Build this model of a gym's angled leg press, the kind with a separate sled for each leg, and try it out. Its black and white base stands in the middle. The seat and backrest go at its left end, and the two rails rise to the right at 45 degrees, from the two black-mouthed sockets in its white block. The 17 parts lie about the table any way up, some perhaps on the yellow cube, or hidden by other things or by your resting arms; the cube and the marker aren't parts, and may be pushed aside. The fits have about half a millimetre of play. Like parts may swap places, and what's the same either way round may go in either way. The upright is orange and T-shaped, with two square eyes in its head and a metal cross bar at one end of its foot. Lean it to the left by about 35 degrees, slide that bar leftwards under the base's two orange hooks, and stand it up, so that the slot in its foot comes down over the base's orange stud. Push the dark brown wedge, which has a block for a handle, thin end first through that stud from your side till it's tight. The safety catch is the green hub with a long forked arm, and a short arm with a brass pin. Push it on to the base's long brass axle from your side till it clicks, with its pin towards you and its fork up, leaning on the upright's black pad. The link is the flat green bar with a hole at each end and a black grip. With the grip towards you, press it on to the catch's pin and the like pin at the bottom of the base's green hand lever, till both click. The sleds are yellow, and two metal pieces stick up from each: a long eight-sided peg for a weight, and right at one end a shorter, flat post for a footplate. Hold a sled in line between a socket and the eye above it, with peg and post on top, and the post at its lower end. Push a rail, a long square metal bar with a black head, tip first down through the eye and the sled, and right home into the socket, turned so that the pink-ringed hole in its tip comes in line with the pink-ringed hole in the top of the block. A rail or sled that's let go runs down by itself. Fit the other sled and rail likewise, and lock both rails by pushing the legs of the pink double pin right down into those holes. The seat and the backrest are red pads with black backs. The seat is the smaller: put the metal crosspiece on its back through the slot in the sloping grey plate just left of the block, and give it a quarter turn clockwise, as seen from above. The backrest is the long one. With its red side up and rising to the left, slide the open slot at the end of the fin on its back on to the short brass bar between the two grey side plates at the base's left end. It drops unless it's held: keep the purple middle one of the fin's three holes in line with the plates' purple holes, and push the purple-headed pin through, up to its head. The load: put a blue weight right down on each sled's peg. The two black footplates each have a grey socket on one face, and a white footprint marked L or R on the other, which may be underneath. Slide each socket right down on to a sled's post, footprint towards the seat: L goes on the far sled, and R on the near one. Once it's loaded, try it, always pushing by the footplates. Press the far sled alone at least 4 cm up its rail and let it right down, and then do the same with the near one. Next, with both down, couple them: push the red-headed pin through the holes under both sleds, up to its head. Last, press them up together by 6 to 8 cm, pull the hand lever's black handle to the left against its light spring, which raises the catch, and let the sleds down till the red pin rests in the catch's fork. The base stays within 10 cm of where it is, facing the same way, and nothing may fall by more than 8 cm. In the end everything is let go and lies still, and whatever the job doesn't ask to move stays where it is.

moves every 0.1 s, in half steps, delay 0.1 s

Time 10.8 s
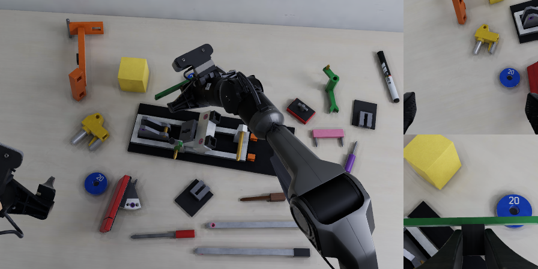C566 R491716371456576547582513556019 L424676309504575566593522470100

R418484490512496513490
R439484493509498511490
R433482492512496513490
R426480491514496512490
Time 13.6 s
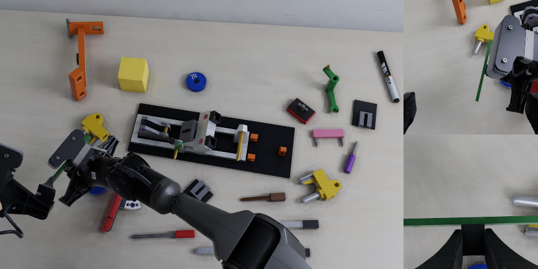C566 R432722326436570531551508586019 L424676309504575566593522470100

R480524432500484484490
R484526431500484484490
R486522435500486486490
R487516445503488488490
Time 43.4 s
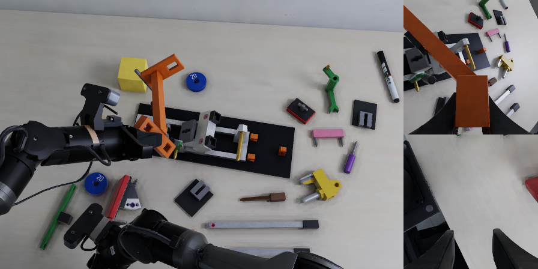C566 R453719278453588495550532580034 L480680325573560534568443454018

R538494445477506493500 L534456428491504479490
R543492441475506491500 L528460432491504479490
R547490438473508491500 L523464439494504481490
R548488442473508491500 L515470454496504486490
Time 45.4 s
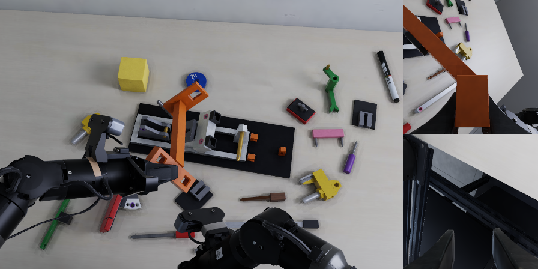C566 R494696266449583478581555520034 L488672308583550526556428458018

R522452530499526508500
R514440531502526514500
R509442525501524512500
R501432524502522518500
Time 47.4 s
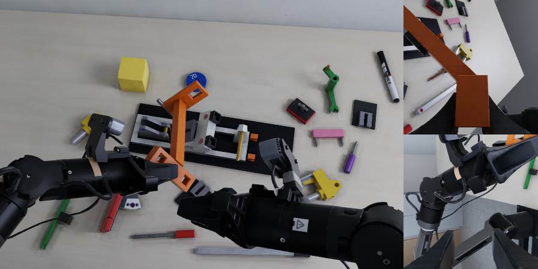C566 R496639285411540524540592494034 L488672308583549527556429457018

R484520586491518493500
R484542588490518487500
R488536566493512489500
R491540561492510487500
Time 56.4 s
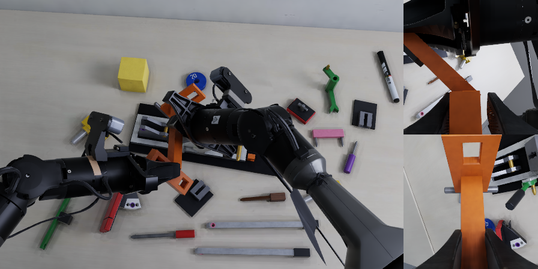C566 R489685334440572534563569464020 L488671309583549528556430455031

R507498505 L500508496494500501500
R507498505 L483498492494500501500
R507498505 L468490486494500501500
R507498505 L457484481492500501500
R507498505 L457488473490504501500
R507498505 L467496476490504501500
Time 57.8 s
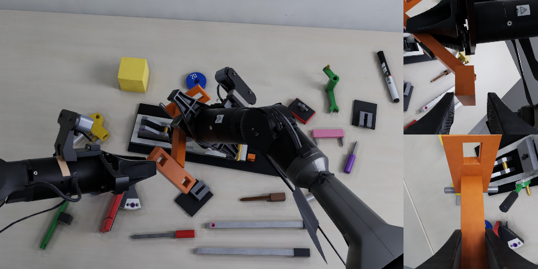C566 R492686335442574534561567459020 L479664307583547530555430455031

R574494513476534501490 L499516488490504503500
R576500511474536501490 L499514490490502501500
R576504509472536499490 L499512494492502501500
R571508508470536500490 L499512494492500501500
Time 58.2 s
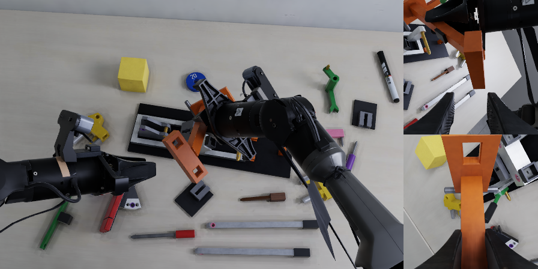C566 R502687337448579533552560440020 L479664307583547529555430455031

R567512504470536500490 L499512494492500501500
R565514506470536500490 L499512494492500501500
R563516509470536500490 L501512492492502501500
R564524513471538497490 L501512492492502501500
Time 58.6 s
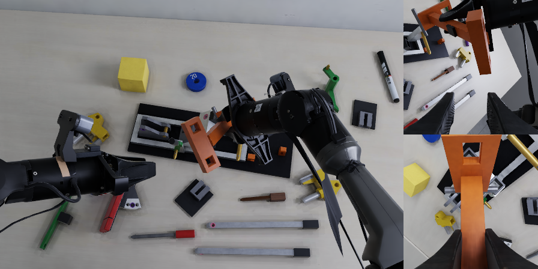C566 R513690337454584528539547421020 L479664307583547529556430455031

R564532515471538493490 L501512492492502501500
R565540519471538491490 L501512492492502501500
R567542518471538491490 L501512492492502501500
R565546519471540491490 L499512494492500501500
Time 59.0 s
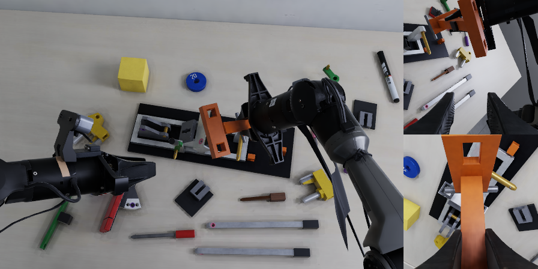C566 R522696338462590522524532409020 L479664306583547529555430455031

R563548519471540491490 L500510496494500501500
R554552516471540493490 L500510498
R546556515471538495490 L500508498
R531538508481526496490 L500508500
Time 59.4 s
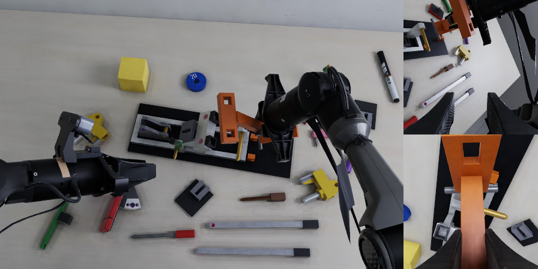C566 R531704341470594514505517402020 L479665306583548528555429457031

R521534508484524500490 L500506500
R515532506484522500490 L500506500
R513528507486518502490 L500506500
R511528507488518501490 L500506500
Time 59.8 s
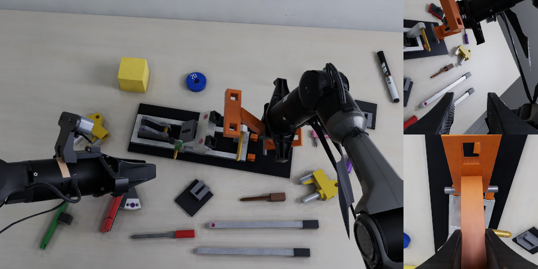C566 R534711342472596509494508400020 L479665306583548528555429457031

R509522505488516501490 L500506500
R507518505490516501490 L500506500
R500514504492512503490 L498504500
R498512504494510503490
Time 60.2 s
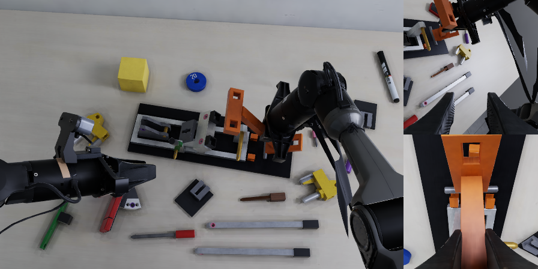C566 R535715342472596506487502401020 L479665306583548528555429457031

R496510504496508502490
R495510505498506500490
R491510505
R491506505
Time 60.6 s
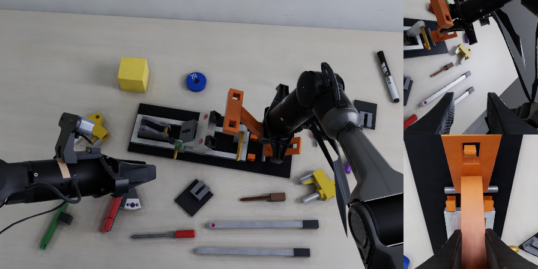C566 R534717342472596504485500401020 L479665306583548528555429457031

R495504505
R496500504
R498498504
R498498504
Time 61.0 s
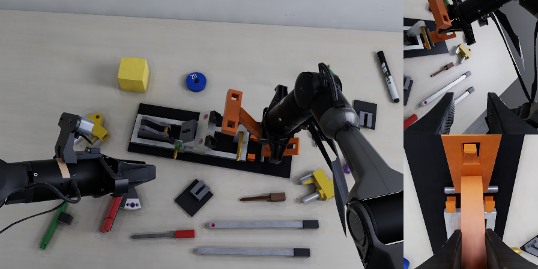C566 R534718342472596504484500401020 L479666306583548528555429457031

R498498504
R498498504
R498498504
R498498504
R498498504
hold
R498500500
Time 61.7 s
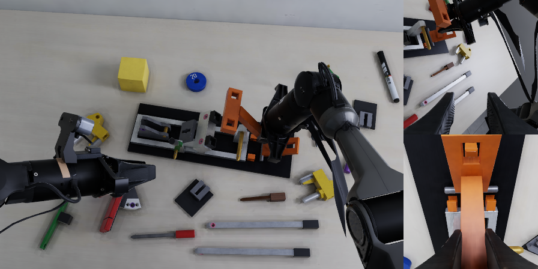C566 R533718342472596504483500401020 L479666306583548528555429457031

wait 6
R498504500
R494508501
R492510501
R490512501
R494508501
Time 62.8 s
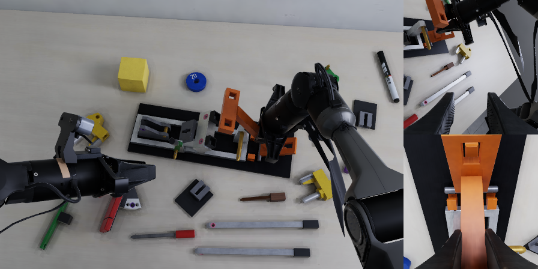C566 R532719343472596505483500401020 L479666306583548528555429457031

R498504500
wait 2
R496500500500500502490
R494500501500500504490
R490500501501500506490
R488500501501500508490
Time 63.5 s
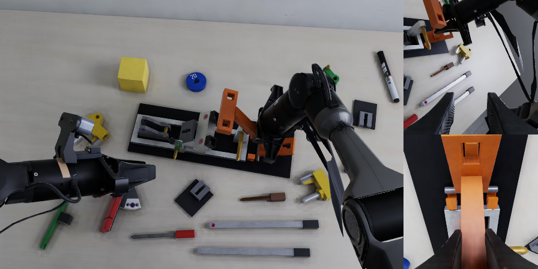C566 R531720343471596505483500402020 L479666306583548528555429457031

R490500499
R494502497
R498502496
R498502496
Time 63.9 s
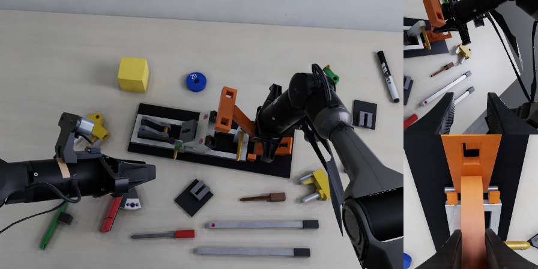C566 R530719343469595506482500402020 L479666306583548528555429457031

R498502496
R498502496
R498502496
R498502496
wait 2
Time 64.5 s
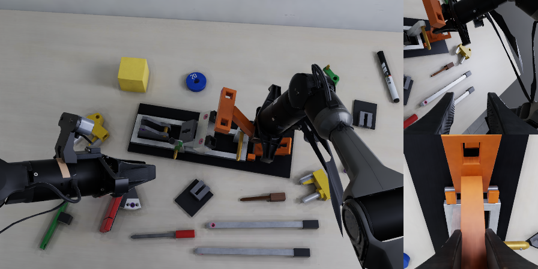C566 R530720343469595505483500402020 L479666306583548528555429457031

hold
R502500498501500508490
R506502497502500516490
R508502497503500524490
R508502497503500526490
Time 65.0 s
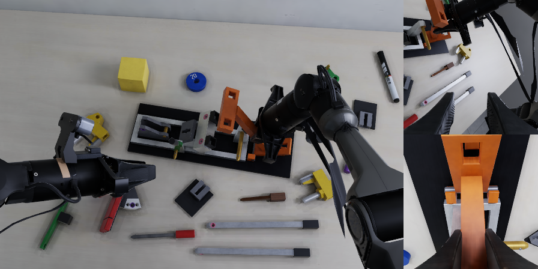C566 R530720343464593506483500402020 L479666306583548528555429457031

R507502495505500528490
R510502497505500526490
R510504497505500526490
R510504497505498526490
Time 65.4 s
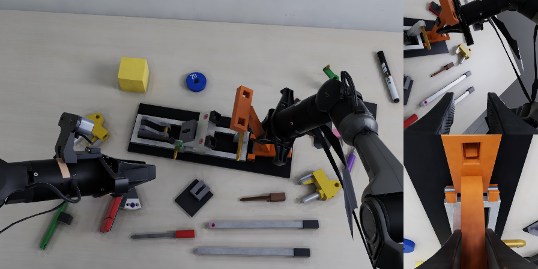C566 R533720343450586509482499402020 L479666306583548528555429457031

R510504497505498528490
R510504497505500528490
R508504497505500528490
R508504499505500528490
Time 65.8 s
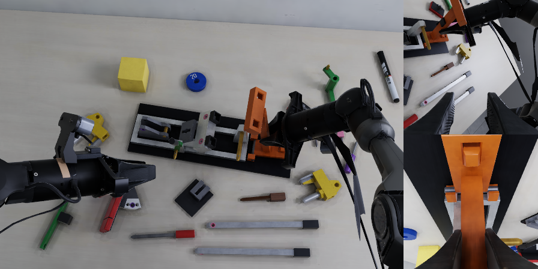C566 R535720342438578511482500402020 L479666306583548528555429457031

R508506499503500528490
R508506499503500528490
R506506499504500530490
R506506499504498532490
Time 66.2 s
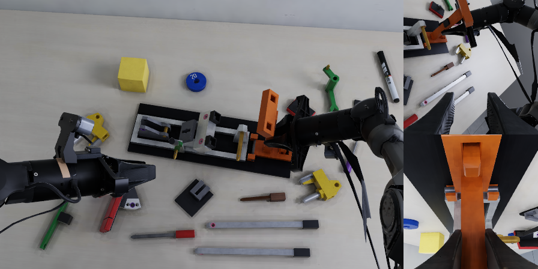C566 R537721342428568514482500402020 L479666306583548528555429457031

R502504500503500522490
R498504500501500512490
R496504500501500508490
R498504500
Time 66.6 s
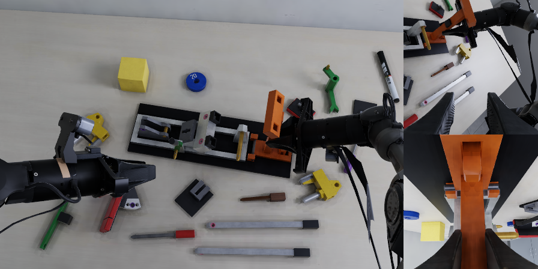C566 R537721342422561515481500402020 L479666306583548528555429457031

R498504500
R498504500
R498504500
R498504500
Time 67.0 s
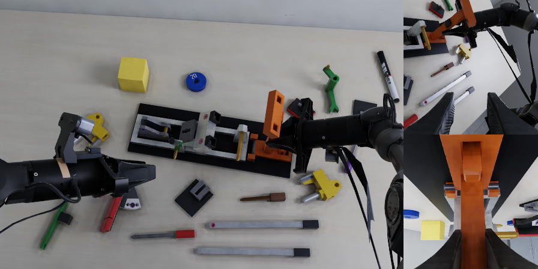C566 R537721342422560515481500402020 L479666306583548528555429457031

R498504500
R498504500
R498504498
R498504500
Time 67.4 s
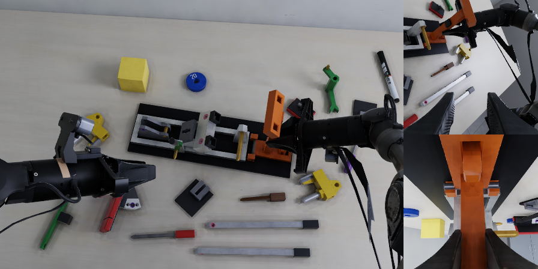C566 R537721342420559515481500402020 L479666306583548528555429457031

R498504500
R498504500
R500502496496498498490
R501502492
R501502494496500498514
R501502494496500498511
R501502494496500498508
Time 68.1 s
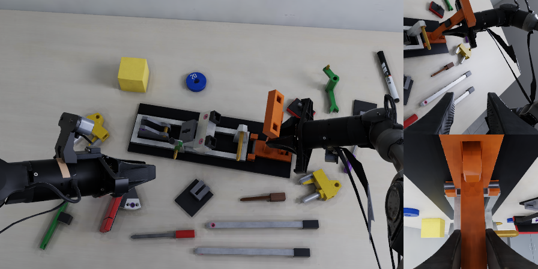C566 R537721342420558515481500402025 L479666306583548528555429457031

R501502492
R503504492496498496500
R503504492
R517490490
R533478488
R546472480497498494500
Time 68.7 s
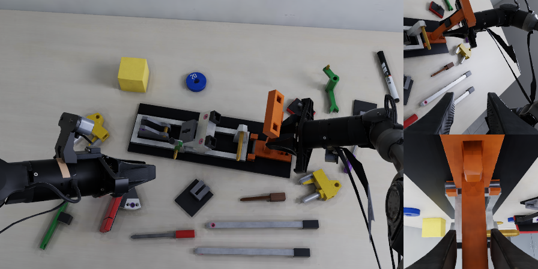C566 R538721342420558515481499402030 L479666306583548528555429457031

R552464478501496492500
R541482453500490482506
R530506428497486474506
R517514436493488479500
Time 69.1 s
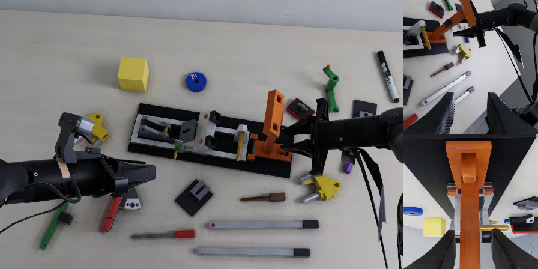C566 R545718338423562514483501402033 L479666306583548528555429457031

R510524434495486476500
R506526435497484474500
R507524439499484474500
R504522445499482476500
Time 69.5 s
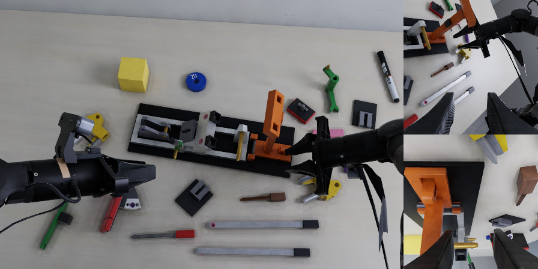C566 R546722328429570507489499401035 L479666306583548528556429457031

R505520453500484480500
R505520459500486482500
R506516467500488486500
R507512471500488486500
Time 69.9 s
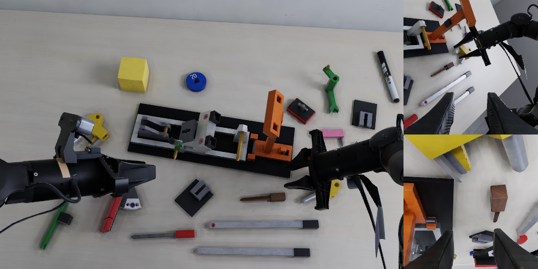C566 R546725321435576501496498400035 L479666306583548528556429457031

R507508475501490488500
R505506477503490488500
R505506477503490490500
R506504481503492490500
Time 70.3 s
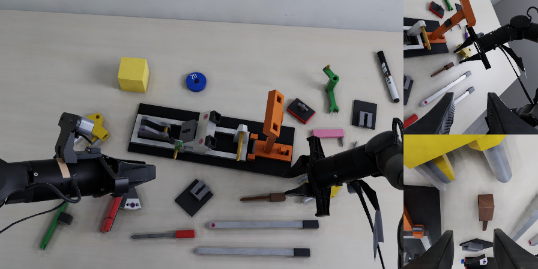C566 R547727318438578499500498400035 L479666306583548528556429457031

R506504481501492490500
R506506481501492490500
R506504485501494492500
R507500489501494494500
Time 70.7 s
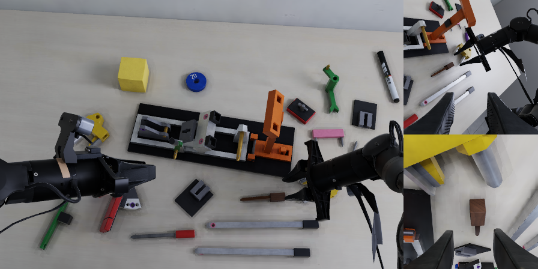C566 R547728315440580497503499400035 L479666306583548528556429457031

R507498493501496494500
R505496493501496494500
R505496495501496494500
R505496495501498494500
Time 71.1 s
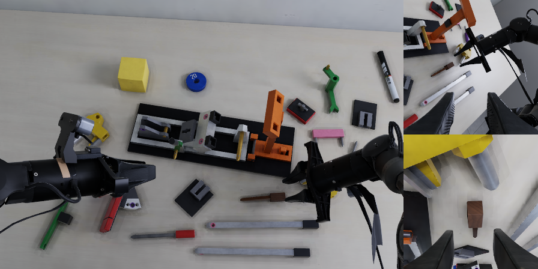C566 R547729315440580497504499400035 L479666306583548528556429457031

R505496495
R505496495
R505498495
R505498493
R505498495
R504498496
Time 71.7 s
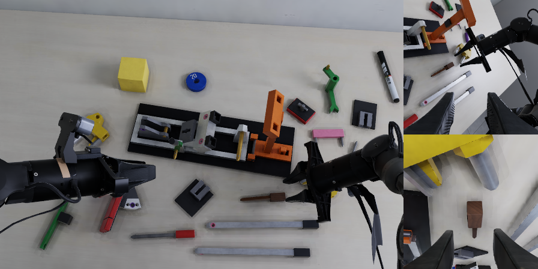C566 R547728315441581497505500400035 L479666306583548528556429457031

R504498496
R504498496
R504498496
R504498496
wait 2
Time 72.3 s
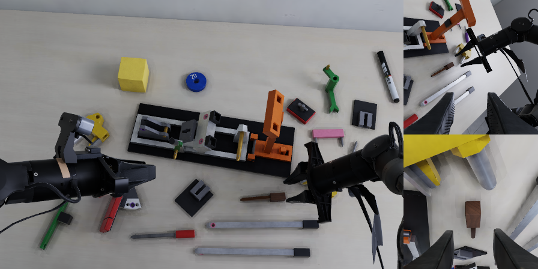C566 R547728314442581497505500400035 L479666306583548528556429457031

hold
hold
hold
R490514501500498502500
R482524500
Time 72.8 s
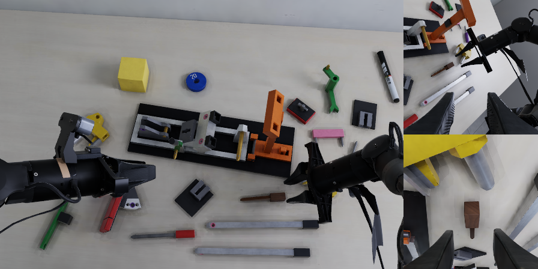C566 R547728314442582497505499400035 L479666306583548528556429457031

R484524500
R484526500
R484526500
R486522500
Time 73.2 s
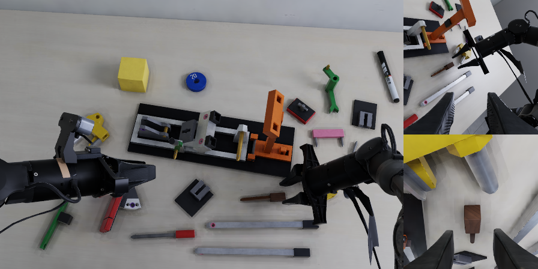C566 R545731314443582497506500400035 L479666306583548528556429457031

R486520500
R488520499
R488520499
R488520499
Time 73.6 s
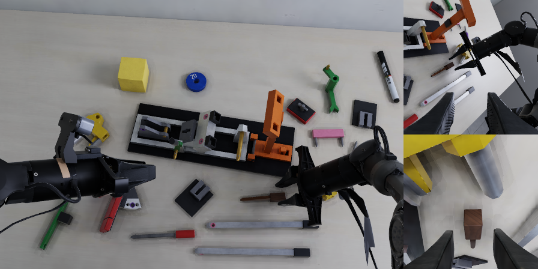C566 R544733314443582497506500400035 L479666306583548528556429457031

R488520499
R488520499
R490516499
R494512499
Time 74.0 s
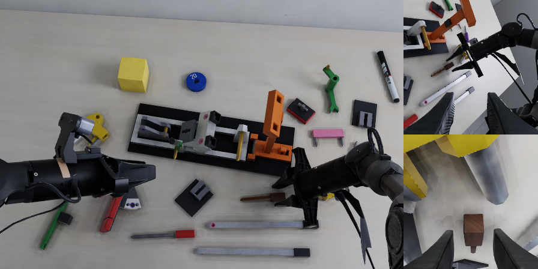C566 R542735314443582497506500400035 L479666306583548528556429457031

R496508498498500502464
R498508498498500502464
R498508498498500502479
R498508498498500502485
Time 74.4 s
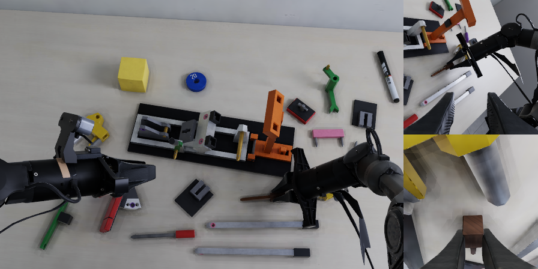C566 R542735314443582497506500400015 L479666306583548528556429457031

R498508498498500502485
R498508500498500502485
R498508498
R498508498
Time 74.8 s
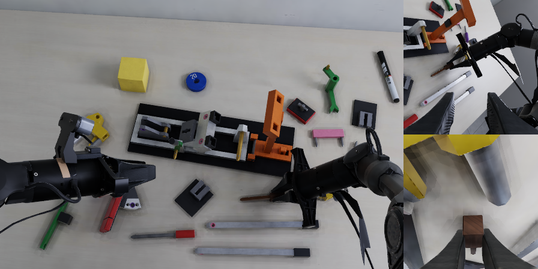C566 R542735314442582497506501400015 L479666306583548528556429457031

R498508498
R498508498
R498508498
R500506498
R500506498
R500506498
R500484498
R500460500
R502456498506490497490
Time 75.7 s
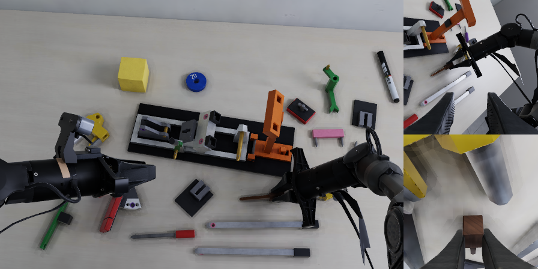C566 R541735314442581497505500400015 L479666306583548528556429457031

R504450500516478496490
R508456501523468493490
R510458501527460491490
R512462501529456491490
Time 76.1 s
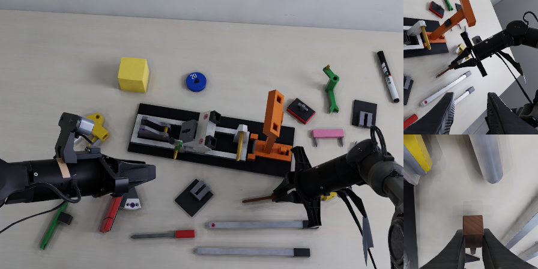C566 R542731313444583496515505401015 L479666306583548528556429457031

R512462501529454491490
R514462500529454489490
R514462502529454489490
R516460502529454487490
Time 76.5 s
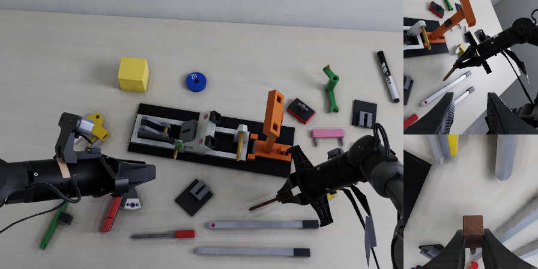C566 R545727312450586494538516409015 L479666306583548528556429457031

R516460502529454487490
R518460502529454487490
R521462504527452487490
R521462504526452485490
